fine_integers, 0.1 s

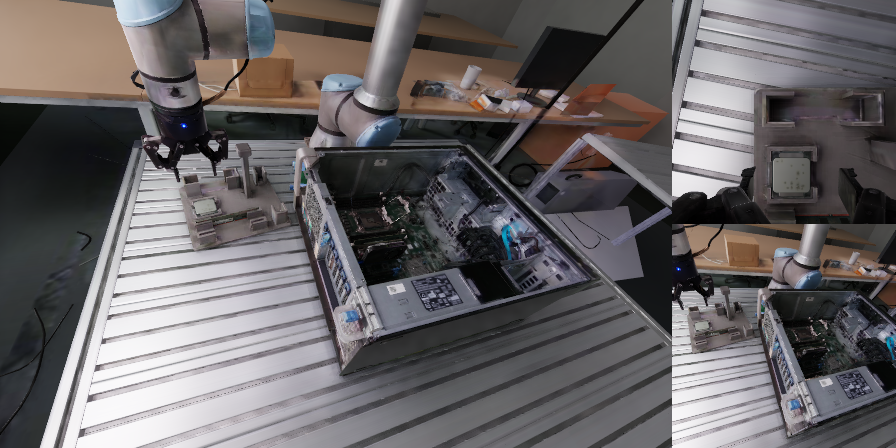R 220 -383 104, -12 -2 -99, -20 98 1, 66. Camera 722 -295 496, -60 32 -73, 29 94 18
22046,-38269,10425,2968,-30069,88,6593

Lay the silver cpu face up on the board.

24748,-37943,9660,2944,-30071,128,6559
